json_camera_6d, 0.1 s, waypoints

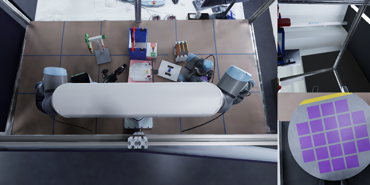R 515 -140 1556, 1 21 98, -31 93 -20, 31. L -106 -214 1339, 71 -68 -16, -15 7 -99, 42. Camera 1607, -1 -21 -98
{"right": {"position": [0.515, -0.140, 1.556], "rotation": [0.949, 0.306, -0.072, -0.315, 0.928, -0.200], "gripper": 0.031}, "left": {"position": [-0.106, -0.214, 1.339], "rotation": [-0.685, -0.727, 0.057, -0.152, 0.066, -0.986], "gripper": 0.042}}

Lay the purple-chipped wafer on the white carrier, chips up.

{"right": {"position": [0.509, -0.145, 1.541], "rotation": [0.950, 0.303, -0.075, -0.312, 0.929, -0.200], "gripper": 0.030}, "left": {"position": [-0.107, -0.214, 1.339], "rotation": [-0.684, -0.727, 0.054, -0.152, 0.070, -0.986], "gripper": 0.042}}
